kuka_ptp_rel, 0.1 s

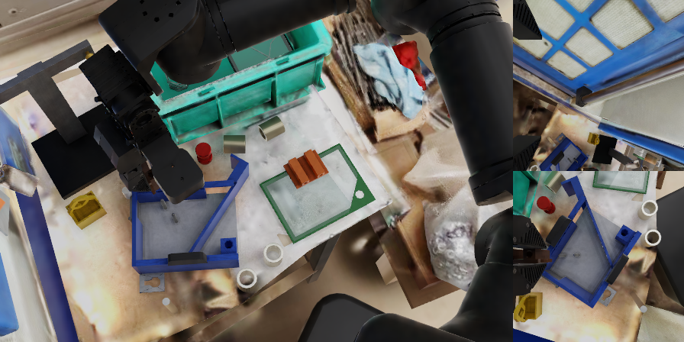R joints -102 -50 107 -96 -5 -19 82, 464 -182 175, 0 1 -100, 42 91 1, 18. L joints 136 39 -171 -117 -164 69 47, 265 227 540, 56 -11 -82, -18 -98 1, 108. Camera 178 19 1032, 16 -31 -94, -88 -47 0

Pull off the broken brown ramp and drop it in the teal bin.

R: PTP_REL {A1 -0.27, A2 -0.88, A3 -0.15, A4 1.76, A5 -0.74, A6 -1.55, A7 0.92}
R: GRIP(0.0)
